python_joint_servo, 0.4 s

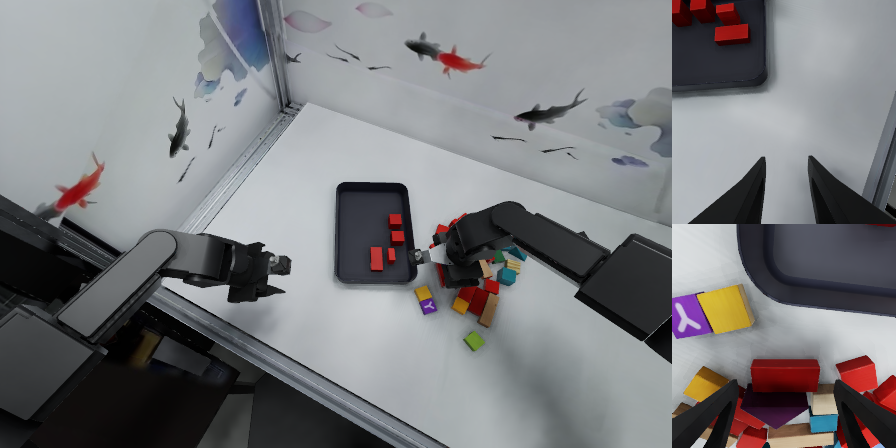R joints -29 33 56 -72 -9 57 49, 461 -225 41, 0 1 -100, 100 10 1, 74. L joints 10 -34 -33 91 8 -61 -29, 405 134 112, 6 -57 -82, -99 4 -10, 32. Torso joints 0. Base. Camera 218 24 682, 49 0 -87, 0 -100 0
right.servo_j([-0.498, 0.577, 0.979, -1.257, -0.162, 0.992, 0.856])
right.gripper.move(0.074)
left.servo_j([0.183, -0.593, -0.574, 1.591, 0.145, -1.071, -0.504])
left.gripper.move(0.032)
torso.move(0.000)
base.move(0.000, 0.000, 0.000)

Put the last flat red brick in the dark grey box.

right.servo_j([-0.498, 0.563, 0.994, -1.221, -0.117, 0.979, 0.806])
right.gripper.move(0.075)
left.gripper.move(0.034)
